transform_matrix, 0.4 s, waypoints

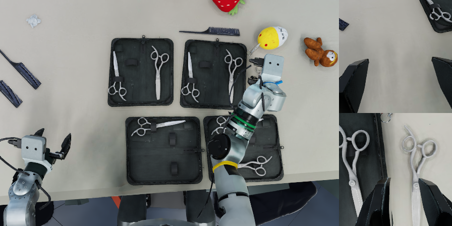R 379 -310 55, 51 -16 -84, -28 -96 1, 34. L 267 273 92, 81 -22 -54, -26 -97 0, 70. Camera 152 -9 845, 19 -4 -98, -9 -100 2
right matrix: 0.812 -0.277 0.513 0.379 -0.226 -0.961 -0.161 -0.310 0.537 0.015 -0.843 0.055; gripper: 0.034
left matrix: 0.524 -0.257 0.812 0.267 -0.139 -0.966 -0.216 0.273 0.840 0.000 -0.542 0.092; gripper: 0.070

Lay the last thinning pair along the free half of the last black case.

right matrix: 0.815 -0.289 0.502 0.374 -0.245 -0.957 -0.153 -0.331 0.525 0.002 -0.851 0.047
left matrix: 0.525 -0.256 0.812 0.267 -0.139 -0.967 -0.214 0.273 0.840 -0.001 -0.543 0.092
